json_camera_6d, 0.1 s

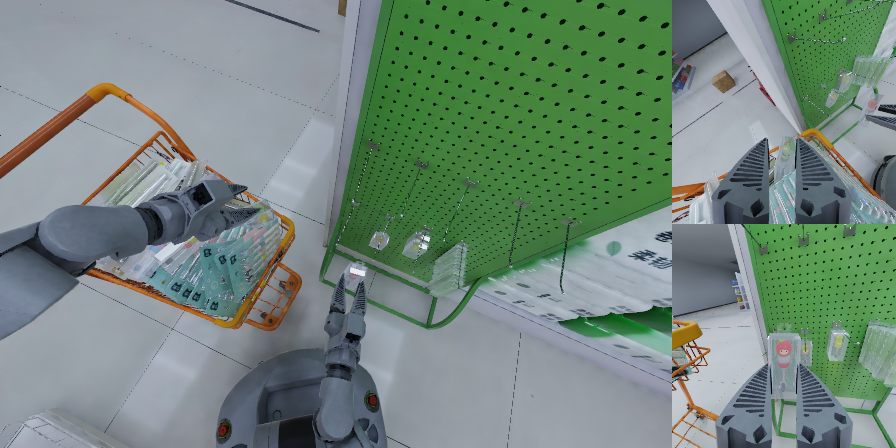R 45 166 780, 15 -67 72, 96 29 7, 45. L -206 -54 631, 33 -23 92, 51 86 3, 48. Base. Camera 1431, 8 -41 -91
{"right": {"position": [0.045, 0.166, 0.780], "rotation": [0.255, -0.679, -0.688, 0.955, 0.288, 0.070], "gripper": 0.045}, "left": {"position": [-0.206, -0.054, 0.631], "rotation": [0.796, -0.455, -0.399, 0.508, 0.860, 0.034], "gripper": 0.048}, "base": [0.000, 0.000, 0.000]}

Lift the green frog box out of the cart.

{"right": {"position": [0.062, 0.193, 0.822], "rotation": [0.238, -0.726, -0.646, 0.937, 0.346, -0.044], "gripper": 0.000}, "left": {"position": [-0.216, -0.058, 0.642], "rotation": [0.799, -0.460, -0.387, 0.516, 0.855, 0.050], "gripper": 0.050}, "base": [0.000, 0.000, 0.000]}
